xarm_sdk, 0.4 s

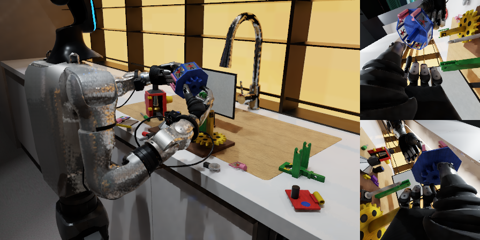R 315 -73 190, 20 74 64, -98 12 17, 44, tips -9 -67 143, -8 -126 145, 3 -82 91, 19 -84 92, 32 -91 85. L 336 30 218, -25 -94 24, 97 -23 11, 27, tips -3 82 138, -2 123 140, 6 89 85, 19 95 84, 32 100 78. Camera -221 -670 378, 60 73 -33, 77 -64 0
right.set_servo_cartesian([314.7, -73.0, 189.6, 14.7, 48.5, 94.4])
right.set_gripper_position(472)
right.move_thumb(-8.5, -67.1, 143.2)
right.move_index(-8.1, -126.4, 144.9)
right.move_middle(3.4, -82.2, 91.1)
right.move_ring(18.7, -84.1, 91.9)
right.move_little(32.0, -91.0, 84.5)
left.set_servo_cartesian([335.7, 29.9, 218.4, 25.6, 74.6, -78.6])
left.set_gripper_position(280)
left.move_thumb(-2.8, 81.9, 137.9)
left.move_index(-2.1, 123.4, 139.9)
left.move_middle(5.8, 88.7, 85.2)
left.move_ring(18.9, 95.2, 84.4)
left.move_little(32.3, 100.0, 78.3)

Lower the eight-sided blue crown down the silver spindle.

right.set_servo_cartesian([315.4, -54.1, 193.3, 11.0, 43.4, 94.0])
right.set_gripper_position(0)
right.move_thumb(-8.7, -66.7, 143.2)
right.move_index(-8.1, -126.4, 145.0)
left.set_servo_cartesian([335.8, 29.9, 218.4, 25.6, 74.6, -78.6])
left.set_gripper_position(317)
